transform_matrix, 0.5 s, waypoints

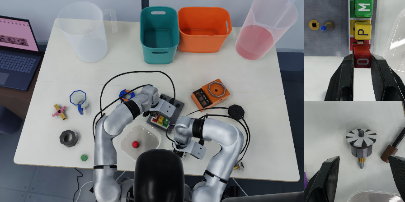R 186 -99 64, -9 -11 -99, -92 39 4, 55. L 327 9 94, -7 -16 -99, -92 40 0, 17. Camera -16 21 990, 41 1 -91, 5 -100 1
right matrix: -0.377 -0.921 -0.095 0.186 -0.915 0.386 -0.113 -0.099 0.140 0.044 -0.989 0.064; gripper: 0.055
left matrix: -0.395 -0.916 -0.065 0.327 -0.903 0.401 -0.157 0.009 0.170 -0.003 -0.985 0.094; gripper: 0.017

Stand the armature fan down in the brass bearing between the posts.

right matrix: -0.377 -0.921 -0.097 0.186 -0.915 0.386 -0.112 -0.099 0.141 0.047 -0.989 0.064; gripper: 0.056
left matrix: -0.396 -0.915 -0.074 0.326 -0.902 0.403 -0.157 0.008 0.174 0.005 -0.985 0.091; gripper: 0.000
